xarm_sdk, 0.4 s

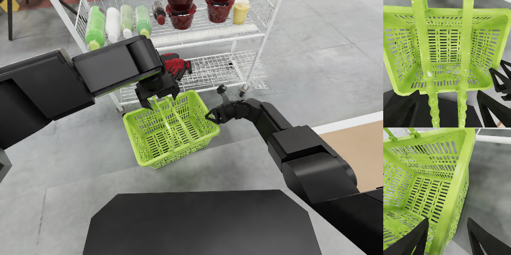R 625 -69 -707, 29 68 -67, 64 -66 -39, 52. L 581 114 -557, 5 -9 -99, 42 -90 10, 79. Base. Camera 217 21 -100, 50 -1 -87, -2 -100 -1
right.set_servo_cartesian([625.2, -69.0, -706.6, -149.4, -39.1, 23.5])
right.set_gripper_position(443)
left.set_servo_cartesian([581.1, 113.6, -556.8, 174.1, -0.4, 24.8])
left.set_gripper_position(668)
base.move(0.0, 0.0, 0.0)

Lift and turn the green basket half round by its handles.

right.set_servo_cartesian([626.1, -65.5, -709.6, -149.4, -39.0, 23.5])
right.set_gripper_position(438)
left.set_servo_cartesian([580.6, 112.5, -560.7, 174.1, -0.2, 24.8])
left.set_gripper_position(681)
base.move(-0.1, 0.1, 0.0)
